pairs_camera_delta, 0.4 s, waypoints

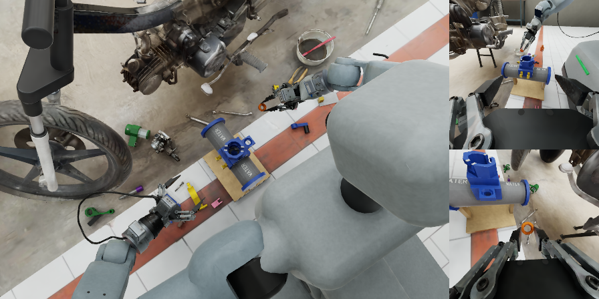R 140 -151 1252, -73 24 64, -34 -94 -3, 27. L -96 111 1083, 64 -59 50, 74 64 -20, 101. Camera 1376, 0 -25 -97

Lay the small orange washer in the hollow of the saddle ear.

R: position x=-39 y=+84 z=-52 rotation rx=+2.1 ry=+8.4 rz=-21.8 grip=-27 | L: position x=+0 y=+0 z=+0 rotation rx=+0.0 ry=+0.1 rz=+0.1 grip=+1
